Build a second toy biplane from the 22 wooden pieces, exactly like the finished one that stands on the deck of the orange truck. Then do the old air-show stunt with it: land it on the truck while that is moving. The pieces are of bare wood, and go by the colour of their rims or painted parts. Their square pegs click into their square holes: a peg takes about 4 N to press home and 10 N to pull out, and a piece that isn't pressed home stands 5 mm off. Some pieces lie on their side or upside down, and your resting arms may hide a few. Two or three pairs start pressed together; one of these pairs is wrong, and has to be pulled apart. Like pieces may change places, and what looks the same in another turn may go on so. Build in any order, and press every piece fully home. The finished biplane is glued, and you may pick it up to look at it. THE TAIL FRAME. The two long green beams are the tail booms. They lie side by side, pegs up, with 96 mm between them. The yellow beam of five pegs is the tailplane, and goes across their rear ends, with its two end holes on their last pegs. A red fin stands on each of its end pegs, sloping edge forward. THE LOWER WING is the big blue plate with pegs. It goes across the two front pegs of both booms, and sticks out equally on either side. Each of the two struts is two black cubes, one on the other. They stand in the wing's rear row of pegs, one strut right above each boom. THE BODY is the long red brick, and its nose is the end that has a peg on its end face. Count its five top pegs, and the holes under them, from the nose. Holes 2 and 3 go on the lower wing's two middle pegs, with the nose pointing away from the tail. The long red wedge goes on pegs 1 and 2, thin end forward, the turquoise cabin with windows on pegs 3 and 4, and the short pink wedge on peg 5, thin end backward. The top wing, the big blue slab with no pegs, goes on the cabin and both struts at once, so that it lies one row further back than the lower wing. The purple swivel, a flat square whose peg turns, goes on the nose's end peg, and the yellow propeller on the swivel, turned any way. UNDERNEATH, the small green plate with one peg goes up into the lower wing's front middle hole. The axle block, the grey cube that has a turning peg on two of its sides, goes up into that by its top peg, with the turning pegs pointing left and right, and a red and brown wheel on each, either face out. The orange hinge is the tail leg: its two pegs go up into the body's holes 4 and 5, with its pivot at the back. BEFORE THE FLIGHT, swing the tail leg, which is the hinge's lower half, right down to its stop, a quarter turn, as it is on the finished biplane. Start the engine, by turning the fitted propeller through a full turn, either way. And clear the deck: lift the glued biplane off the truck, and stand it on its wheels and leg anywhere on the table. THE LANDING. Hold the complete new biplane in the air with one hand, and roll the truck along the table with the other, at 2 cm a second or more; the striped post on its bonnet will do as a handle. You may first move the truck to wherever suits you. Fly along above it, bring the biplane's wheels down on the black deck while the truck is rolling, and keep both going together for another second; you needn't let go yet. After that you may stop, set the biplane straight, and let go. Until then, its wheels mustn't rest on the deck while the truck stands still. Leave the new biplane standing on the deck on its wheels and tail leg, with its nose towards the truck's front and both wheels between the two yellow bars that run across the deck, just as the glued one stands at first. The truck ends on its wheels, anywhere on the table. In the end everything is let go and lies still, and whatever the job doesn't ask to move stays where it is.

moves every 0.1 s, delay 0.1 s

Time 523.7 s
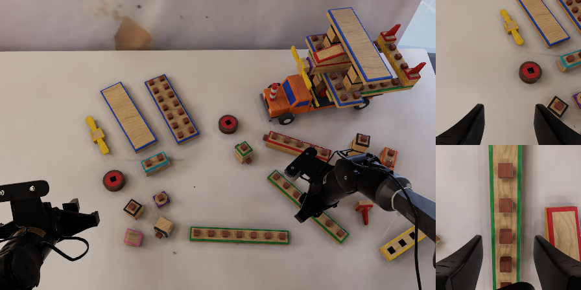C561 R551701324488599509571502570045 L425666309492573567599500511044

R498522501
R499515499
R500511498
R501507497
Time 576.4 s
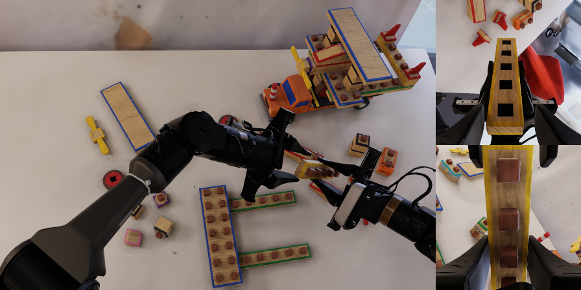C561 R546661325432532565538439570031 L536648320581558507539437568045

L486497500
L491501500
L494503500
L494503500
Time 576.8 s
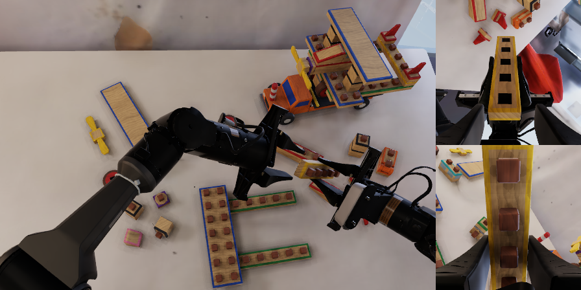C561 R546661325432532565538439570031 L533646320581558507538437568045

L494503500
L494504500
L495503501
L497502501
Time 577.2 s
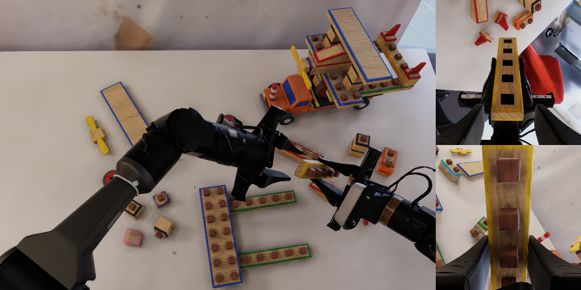C561 R546661325432532565538439570031 L532647320581558507539437568045

hold
hold
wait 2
R507500513499507500490 L486501506505499503500
R514500527498514499490 L473502513510498505500
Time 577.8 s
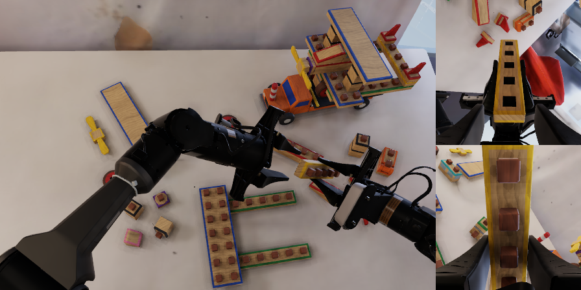C561 R546661325432532566538439569031 L531647320580559508539438568045

R530507548492528499490 L448505521519497510500
R544515563486539499490 L430506526526497514500
R544533555474545500490 L419508526530497518500
R540547540464545502490 L415509523531498521500
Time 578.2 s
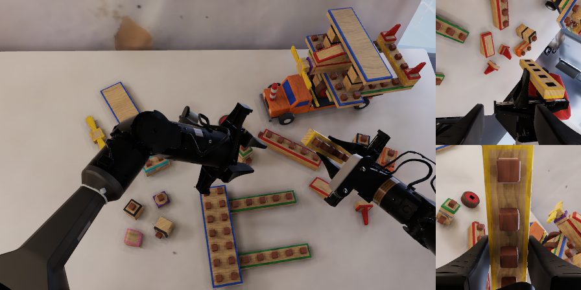C561 R554663340454539580558445560031 L513649326573565522545431557045

R529556514458544504490 L414510515530499524500
R522558496457544505490 L413511510529499526500
R506556472455541504490 L413513502526500529500
R495554454453538504490 L413514497524500531500
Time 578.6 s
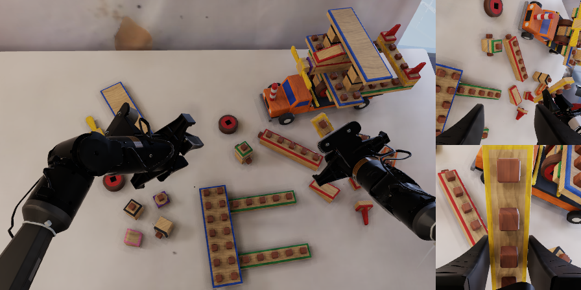C561 R562680347490573568585471544031 L483652329555571544562430535045

R477545437451528504490 L413515489522501534500
R465537426451520506490 L414516484520502535500
R461527428458513505490 L418518477516503538500
R462521433464508504490 L420520471513504540500
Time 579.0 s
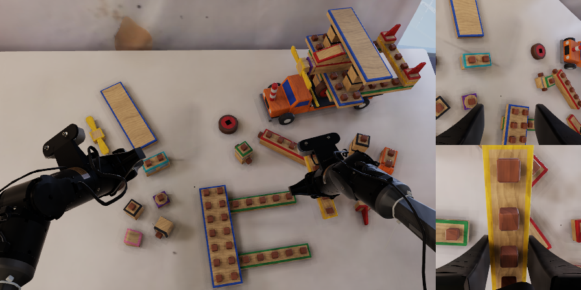C561 R553694329500597523597494523031 L454658324529575560585451521045

R473519453477504501490 L429520468509504539500
R484518470487502499490 L437519467506504537500
R494511486494502499490 L455514476504503528500
R501506493497501498490 L469509483502503521500
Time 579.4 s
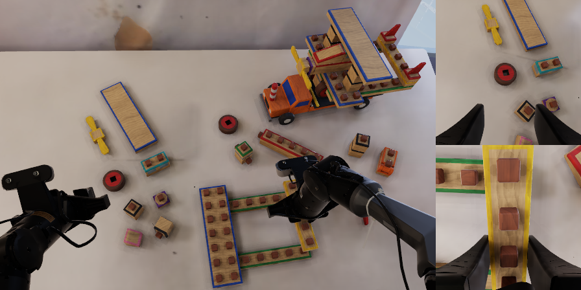C561 R543700315498600499598502520031 L431665312501576565598487514045

R504503496 L483502493502502512500
R504502496 L491499500502501507500
R504502496 L496497503502500503500
R504502496 L497497504
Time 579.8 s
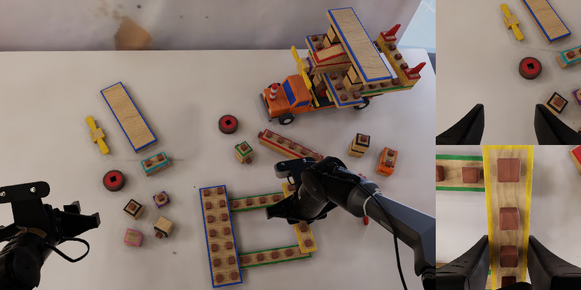C561 R543700314498600498598502520031 L425667308492575566599500512045

R504502496 L498497504
R503502497 L498497504
R502501498 L499497503
L499498502
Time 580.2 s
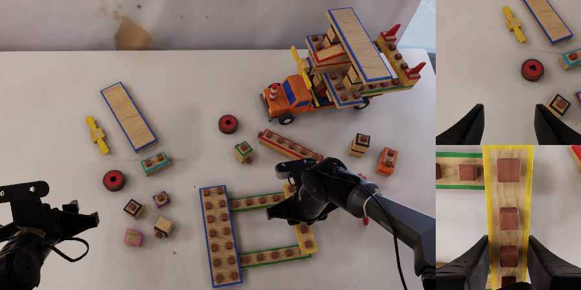C561 R543701314498600497598502519031 L425667309491574567599501512045

hold
hold
R500501498500501500490
R499502495500502500490
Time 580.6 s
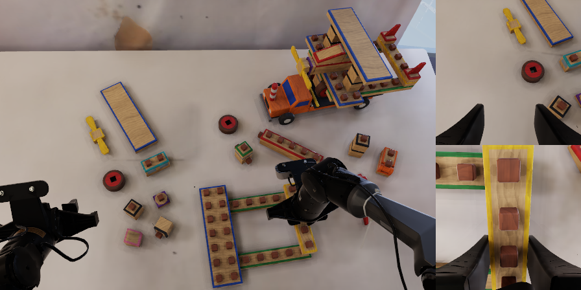C561 R544701314499600497598502519031 L425667309491574567599501512045

R498503495500503501490
R497503497
R497501500
R496500502
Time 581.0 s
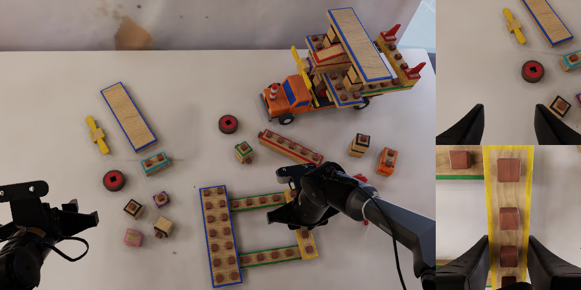C561 R544702311500600495599501517031 L425667309491574567599501512045

R497500502
R497500502
R497500502
R497499502
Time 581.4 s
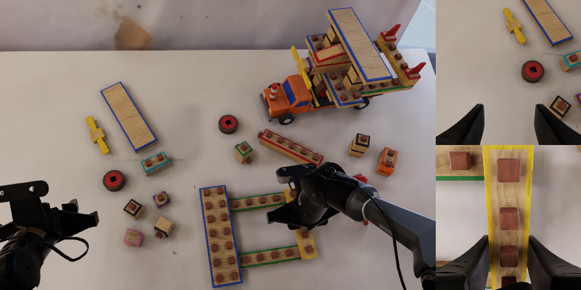C561 R544702311500600496599501516031 L425667309491574567599501512045

R498501501
R498502501
R499502500
R499502500
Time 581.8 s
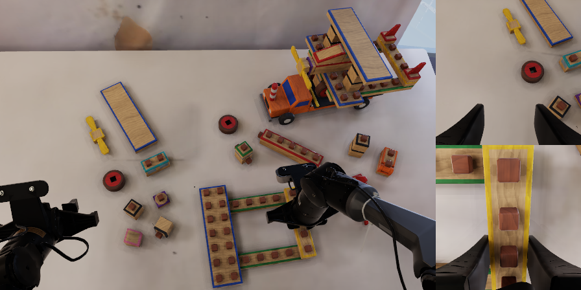C561 R544702312499600497599502516031 L425667309491574567599501512045

R499503500
R498504501
R498505501
R498507501
R500512498498501499490
R503518494496501498490
R506523489495501497490
R509529485492501496490
R508528485493501496490
R507526487494501496490
R503517493497501498490
R499510499499501500490
R498508502500501501490
R497507503501501501490
R498509501
R498509501
R498509501
R498509501
R498509501
R498510501
R498509501
R498509501
R499501500
R500492500
R506490506501494498490
R512488511502489496490
R510489510502489497490
R508491508502493498490
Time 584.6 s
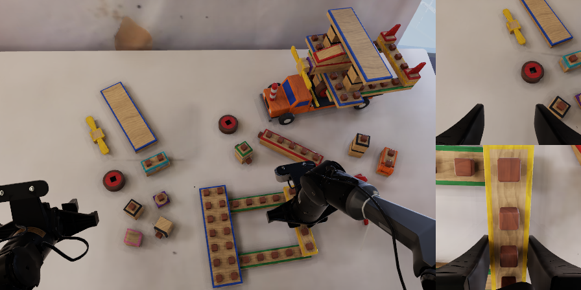C561 R544702313500600497598500521031 L425666309491574567599501512045

R501495502500500500490
R496497499499504501490
R495498499499505501490
R494499498499504502490
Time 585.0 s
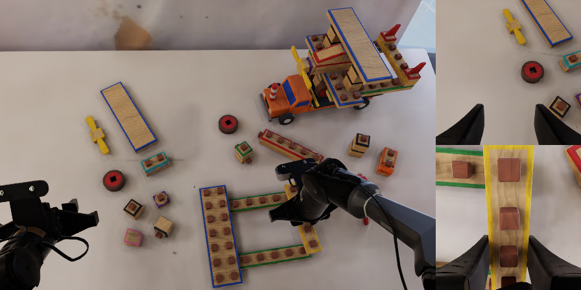C561 R545701314501600498597499523031 L425666309491574567599501512045

R496499498499503501490
R497499499
R498499500
hold
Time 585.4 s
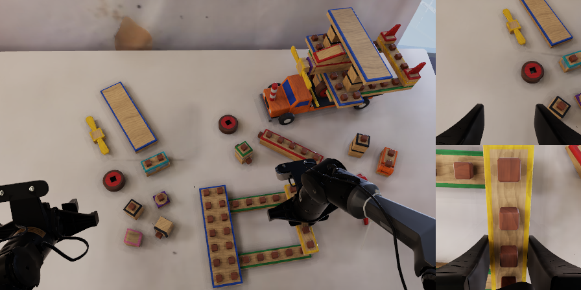C561 R544701314500600498598500520031 L425666309491574567599501512045

hold
hold
hold
hold
hold
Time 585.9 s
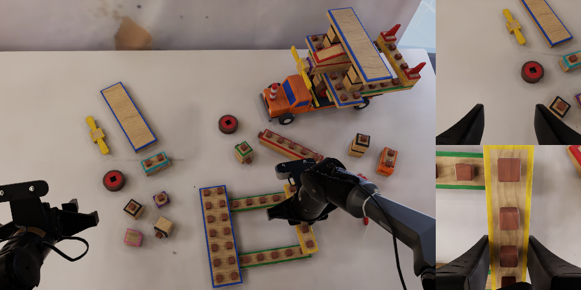C561 R544701314500600497598501520031 L425666309491574567599501512045

hold
R498501497500501501490
R496502495500503501490
R496503495500503501490
R497504496500503501490
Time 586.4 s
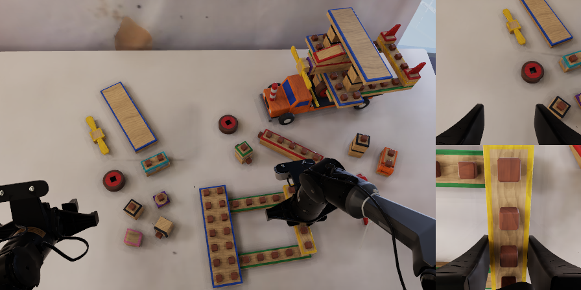C561 R543701313500600497598501518031 L425666309491574567599501512045

R499504497
R500504499
R500504500
R501503500
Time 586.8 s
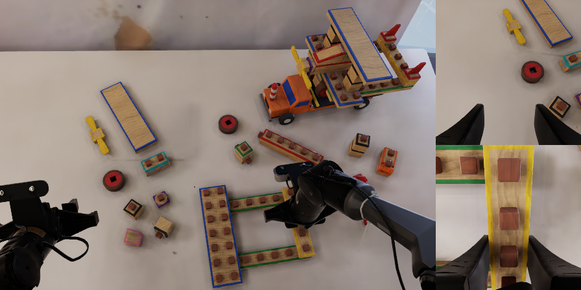C561 R542701312499600496599501516031 L425666309491574567599501512045

R501503499
R501503499
R500503500
R500503500
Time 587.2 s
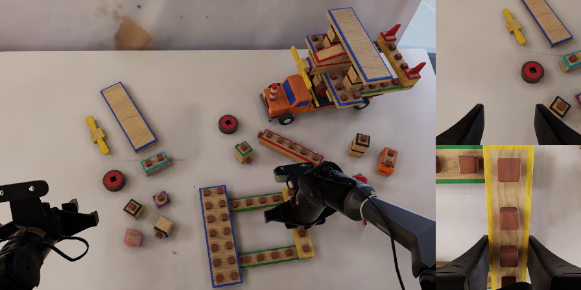C561 R542702312499600496599501516031 L425666309491574567599501512045

R500503500
R501504500
R500504501
R499503501
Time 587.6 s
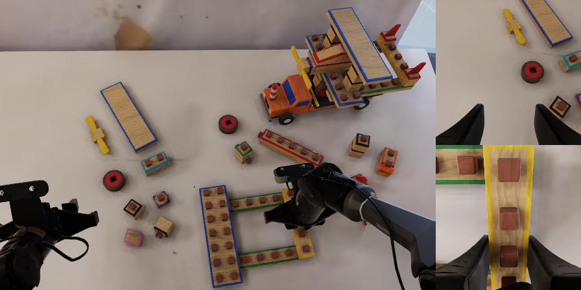C561 R542703312499600497599502516031 L425666309491574567599501512045

R499504501
R499506501
R501511498498500499490
R504517494496500498490
R507523490494500497490
R510529485492500495490
R510528485493500495490
R508525487494500496490
R504517493497500498490
R501510499499500500490
R499507502500500500490
R498507504501500500490
R499508502
R500509501
R500509501
R500509501
R500509501
R500509501
R500509501
R500509501
R500501501
R500492500
R508490505501494498490
R516488511502489495490
R514489511502489496490
R511491509502493497490
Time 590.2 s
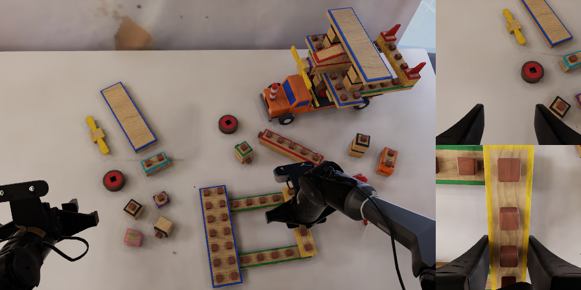C561 R544702313500600497598500521031 L425666309491574567599501512045

R503494503501499500490
R497496499500503501490
R496498499500504501490
R495498498500504501490
